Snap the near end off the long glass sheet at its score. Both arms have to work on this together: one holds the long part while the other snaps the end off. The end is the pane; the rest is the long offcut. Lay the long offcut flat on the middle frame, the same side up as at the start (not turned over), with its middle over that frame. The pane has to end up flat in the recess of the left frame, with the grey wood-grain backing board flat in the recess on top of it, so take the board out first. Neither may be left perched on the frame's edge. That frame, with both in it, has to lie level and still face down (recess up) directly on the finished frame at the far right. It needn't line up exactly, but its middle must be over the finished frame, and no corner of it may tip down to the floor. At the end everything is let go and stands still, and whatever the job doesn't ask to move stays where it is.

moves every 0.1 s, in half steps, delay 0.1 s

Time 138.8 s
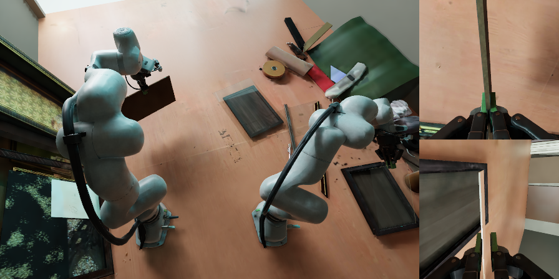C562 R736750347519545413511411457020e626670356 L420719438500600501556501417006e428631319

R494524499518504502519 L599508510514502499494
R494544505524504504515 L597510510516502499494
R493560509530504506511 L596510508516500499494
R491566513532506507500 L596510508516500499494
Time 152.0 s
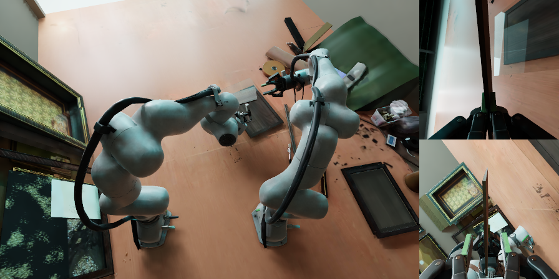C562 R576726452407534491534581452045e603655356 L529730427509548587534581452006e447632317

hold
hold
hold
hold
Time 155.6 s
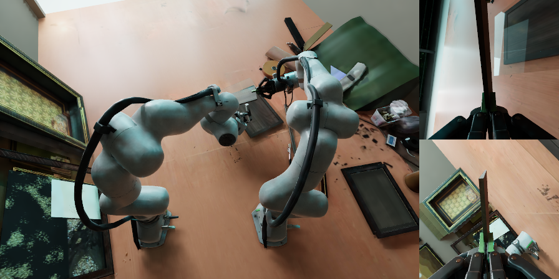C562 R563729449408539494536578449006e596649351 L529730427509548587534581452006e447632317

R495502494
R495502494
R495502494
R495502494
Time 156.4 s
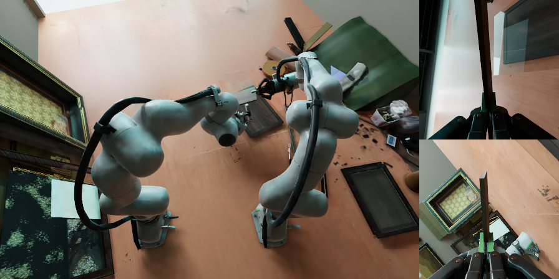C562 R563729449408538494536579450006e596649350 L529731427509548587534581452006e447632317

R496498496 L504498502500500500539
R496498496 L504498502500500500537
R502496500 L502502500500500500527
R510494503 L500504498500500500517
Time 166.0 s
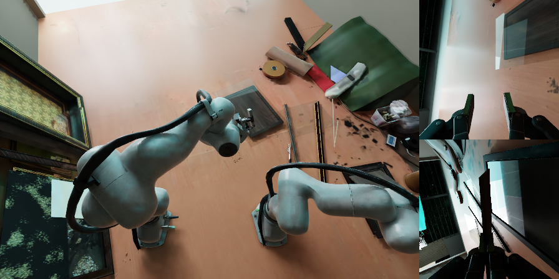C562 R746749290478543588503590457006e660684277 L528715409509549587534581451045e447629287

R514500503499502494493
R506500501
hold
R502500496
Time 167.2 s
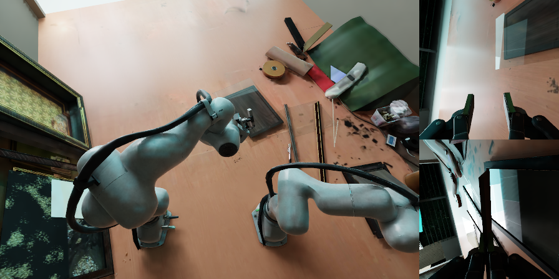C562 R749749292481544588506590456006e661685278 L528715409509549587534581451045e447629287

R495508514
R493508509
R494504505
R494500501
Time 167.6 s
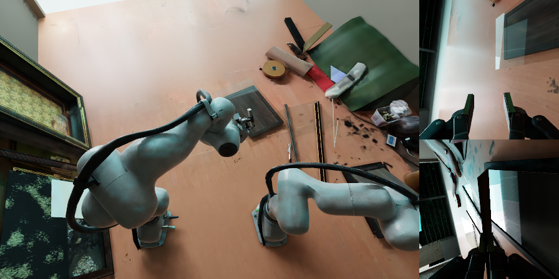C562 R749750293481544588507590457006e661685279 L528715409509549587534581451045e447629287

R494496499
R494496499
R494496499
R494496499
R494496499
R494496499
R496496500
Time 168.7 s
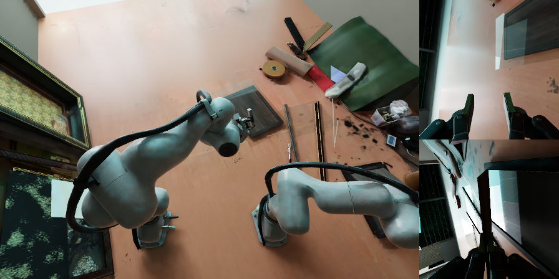C562 R749750293482544588507590456006e660682280 L528715409509549587534581451045e447629287

hold
hold
hold
hold
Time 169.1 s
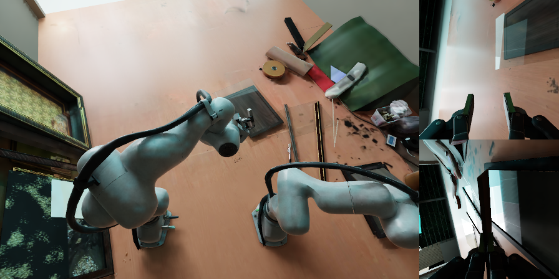C562 R748750293482544588507590456006e660682280 L528715409509549587534581451045e447629287

hold
R498502504498500498523
R495504508494500498523
R493504511492500497522
R487504513490498497512
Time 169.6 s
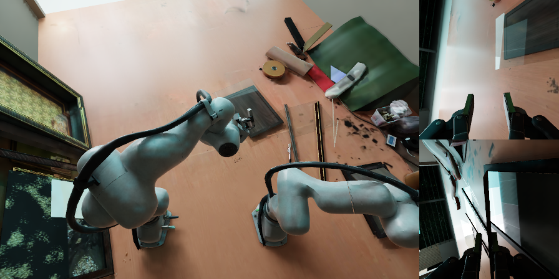C562 R749750294484545588508589456022e660681281 L528715409509549587534581451045e447629287

R486520505484498499517
R486538495478498498515
R487554489474498498511
R487560485472496498500
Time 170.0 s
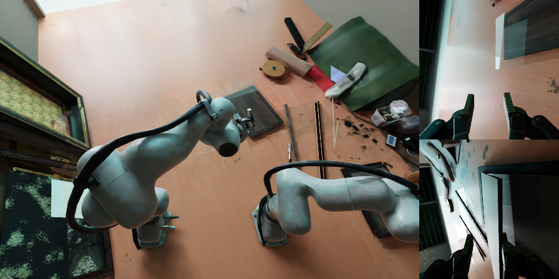C562 R749753295486551585510586449044e659677285 L528715409509549587534581451045e447629287

R487562485470496497500
R489560487470496497500
R489560489470496497500
R489558489470496497500
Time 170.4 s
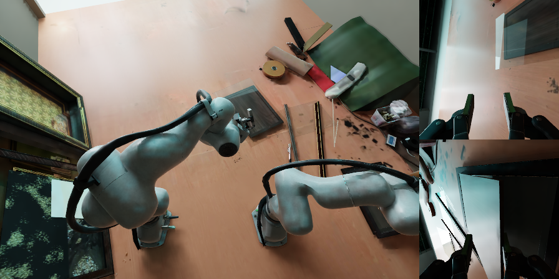C562 R749762292487563577511578438045e659676290 L528715409509549587534581451045e447629287

R489558491470496497500
R489554491472496498500
R488540495478496498500
R486534497482496500500
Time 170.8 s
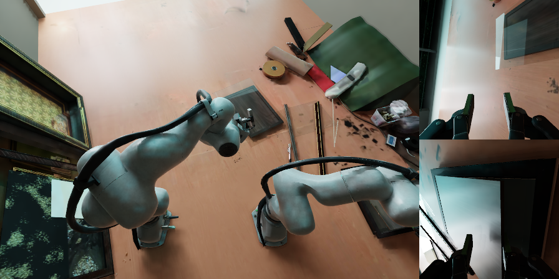C562 R750771291489574567513568428045e659675296 L528715409509549587534581451045e447629287

R486528497484496501500
R486526497484496501500
R486520499488496501500
R488516499490496501500
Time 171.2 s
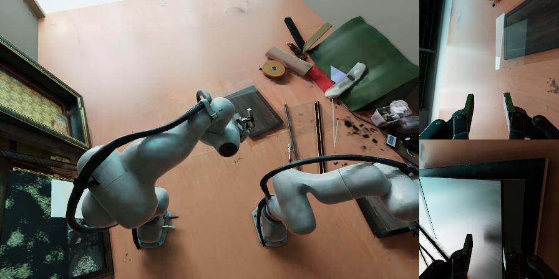C562 R750776290491579560514561422045e659674299 L528715409509549587534581451045e447629287

R488516499490496501500
R488518499488496501500
R488520499488494501500
R488518499488494501500
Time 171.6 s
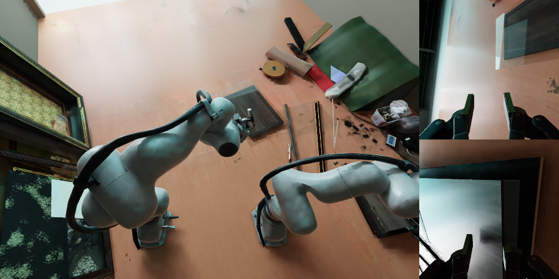C562 R750778290492581557514558420045e658674301 L528715409509549587534581451045e447629287

R488512499492494503500
R488506501494496503500
R490502501496496504500
R490502501498496504500
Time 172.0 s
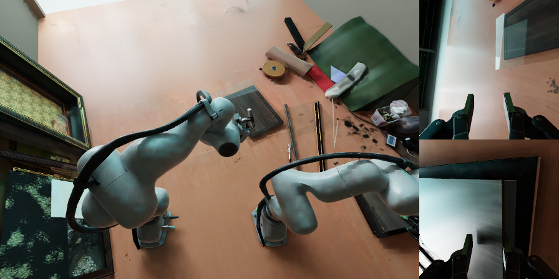C562 R749780290492583555515555418045e658674303 L528715409509549587534581451045e447629287

R490500501
R490500501
R490500501
R490500501
R492500501
R494498503
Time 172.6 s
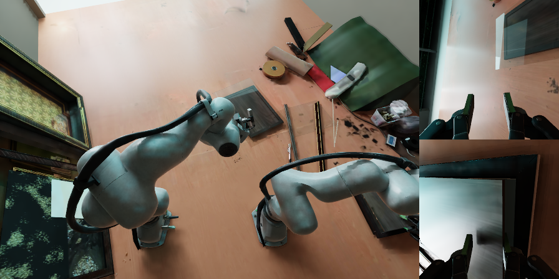C562 R749780289491584554515554418045e658673303 L528715409509549587534581451045e447629287

R496498504
R498498504
R498498504
R498498498
R501498492
R501498484
R504498478
R506490472
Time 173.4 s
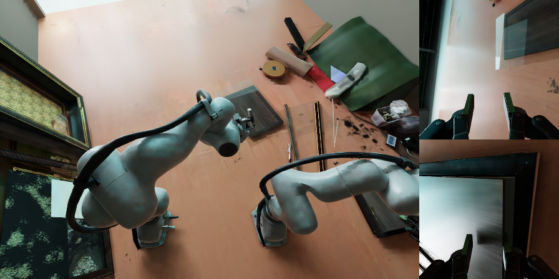C562 R748780289490584553515554417045e658673303 L528715409509549587534581451045e447629287

R509484469
R511452467
R511424467
R511402465
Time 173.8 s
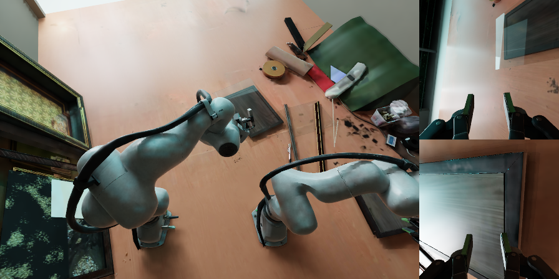C562 R749777285491584553515554417045e658673301 L528715409509549587534581451045e447629287

R511392463
R508422473
R505456482
R503488490
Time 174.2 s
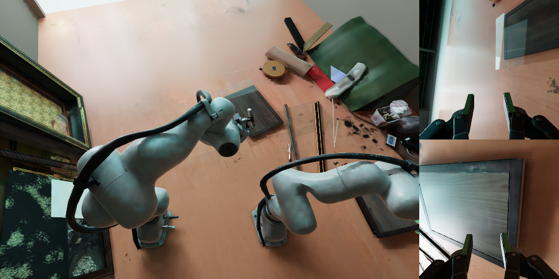C562 R750763281492584553517554418045e656669299 L528715409509549587534581451045e447629287

R501504494499500506500
R502508496
R506508497
R506506497
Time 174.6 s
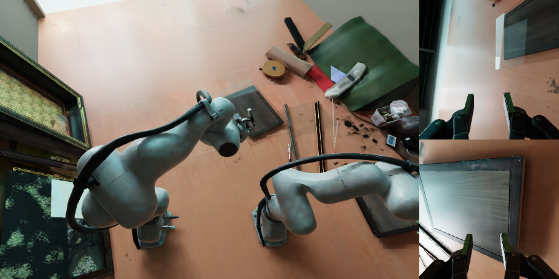C562 R749762280490584554516554418045e656668298 L528715409509549587534581451045e447629287

R506504497
R506504497
R506504497
R506504497
R506504497
R504504496
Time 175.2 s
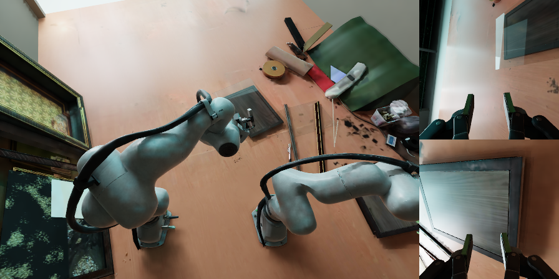C562 R750762280490584553516554418045e656669298 L528715409509549587534581451045e447629287

R502502498
hold
hold
hold
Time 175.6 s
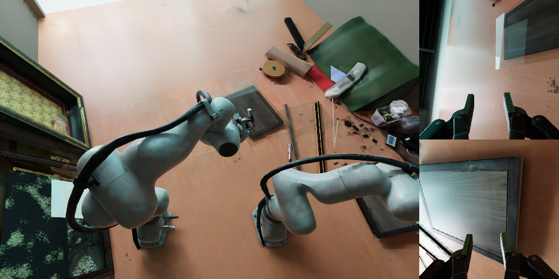C562 R750763280490584553516554417045e657670297 L528715409509549587534581451045e447629287

R502454496500500500525
R503408490500500500525
R503368486500500500521
R502344482500502498511
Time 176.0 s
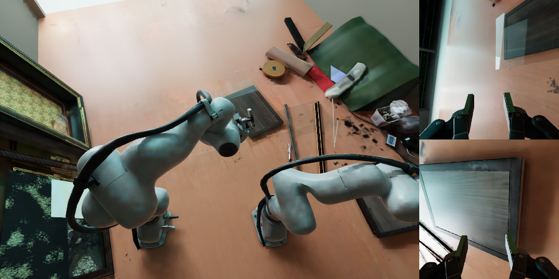C562 R751757279488584553516554417063e656669296 L528715409509549587534581451045e447629287

R499382488
R497430494
R496474500
R496500504
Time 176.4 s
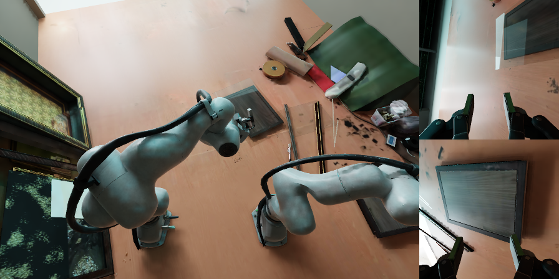C562 R751740277490584553516554417070e653664294 L528715409509549587534581451045e447629287

R496504504
R498504504
R498502504
R498502504
R498502504
R498500504
R498500504
R498500504
R498500504
R498500504
R498500504
R498500504
R498500504
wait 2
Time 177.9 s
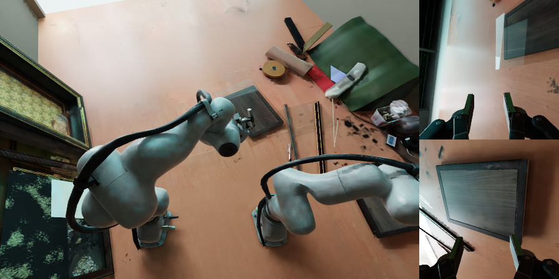C562 R751740278489584553515554417070e653664294 L528715409509549587534581451045e447629287

hold
hold
hold
hold
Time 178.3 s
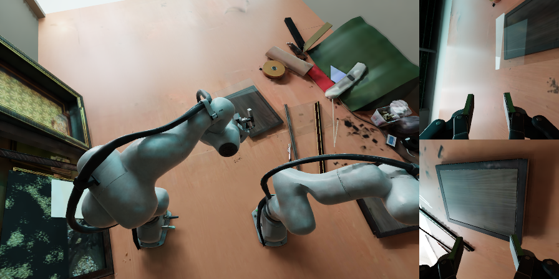C562 R751740278489584553515554417070e653664294 L528715409509549587534581451045e447629287

hold
hold
hold
hold
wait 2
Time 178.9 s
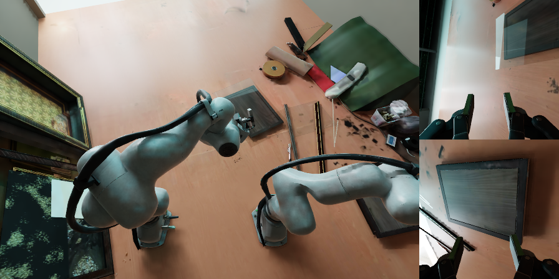C562 R750740278489584553515554417070e653664294 L528715409509549587534581451045e447629287

hold
hold
hold
hold
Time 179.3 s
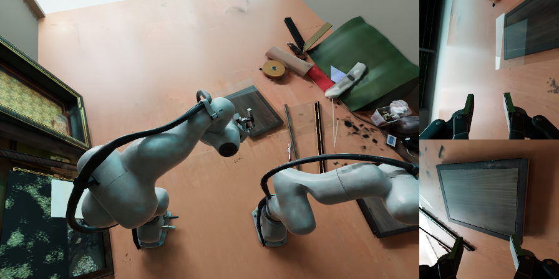C562 R750740278489584553515554417069e653664294 L528715409509549587534581451045e447629287

hold
hold
hold
hold
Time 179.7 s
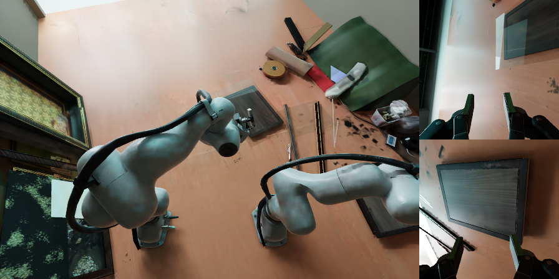C562 R750740278489584553515554417069e653664294 L528715409509549587534581451045e447629287

hold
hold
hold
hold
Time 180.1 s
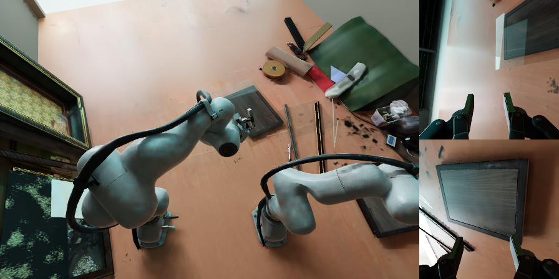C562 R750740278490584553515554417069e653664294 L528715409509549587534581451045e447629287

done
